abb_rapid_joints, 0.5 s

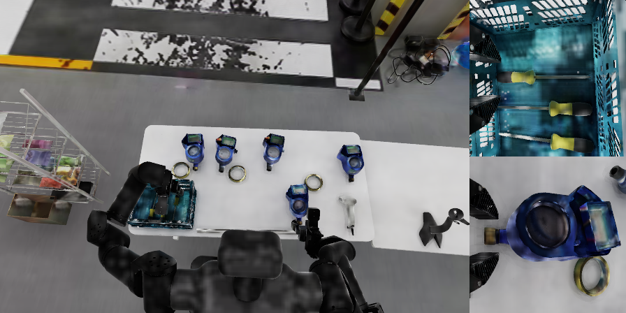R joints 33 -34 -4 -131 -58 53 -34, 286 -288 66, 50 -1 -87, -2 -100 -1, 43. L joints -39 50 -43 -82 -69 -72 -53, 406 319 91, 8 0 -100, 8 100 1, 43. Camera 18 45 1450, 40 -1 -92, 3 -100 2
T_ROB_R: MoveAbsJ [32.6,-33.7,-4.3,-130.7,-58.2,53.3,-34.1], vmax, fine, tool0;
T_ROB_R: g_MoveTo 43.1;
T_ROB_L: MoveAbsJ [-39.5,50.5,-42.6,-81.9,-68.6,-72.2,-53.5], vmax, fine, tool0;
T_ROB_L: g_MoveTo 43.2;

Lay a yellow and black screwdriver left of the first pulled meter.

T_ROB_R: MoveAbsJ [41.9,-41.9,-21.4,-134.6,-63.1,52.1,-22.1], vmax, fine, tool0;
T_ROB_R: g_MoveTo 43.5;
T_ROB_L: MoveAbsJ [-38.3,45.9,-46.5,-75.2,-84.1,-68.3,-39.5], vmax, fine, tool0;
T_ROB_L: g_MoveTo 42.6;
